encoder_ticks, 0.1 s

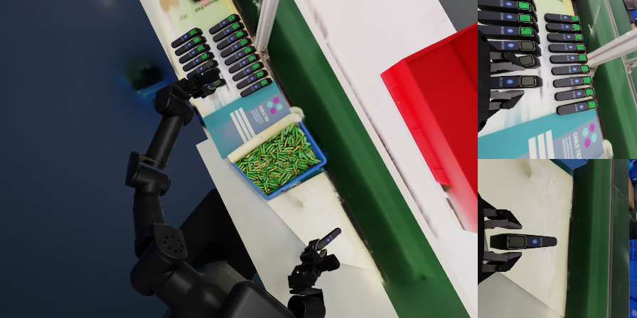R joints 38 -17 5 -135 -43 43 -45, 284 -239 52, 62 -18 -77, -28 -96 0, 44. L joints -18 40 2 -65 -14 30 -51, 515 550 71, 55 -9 -83, -45 -87 -20, 38. Camera 305 219 1215, 4 3 -100, 64 -77 0
2483,1858,2104,514,1558,2534,1531,44,1847,2501,2065,1311,1887,2384,1467,38

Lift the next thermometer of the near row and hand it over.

2487,1840,2083,452,1489,2572,1470,45,1768,2478,2023,1392,1871,2364,1479,38
